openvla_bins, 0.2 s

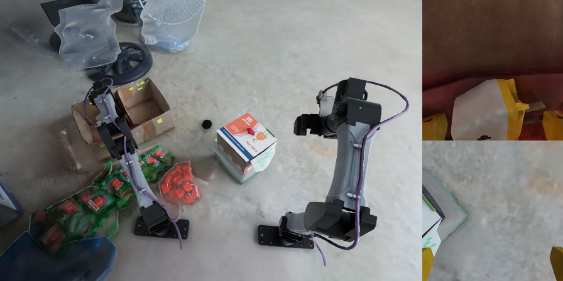R 342 -34 735, 3 11 99, 100 8 -4, 93. L -442 -103 1108, -1 30 96, -49 -83 25, 73. Camera 894, 0 -56 -83

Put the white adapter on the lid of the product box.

128 128 128 128 128 128 255 128 129 129 128 128 128 202
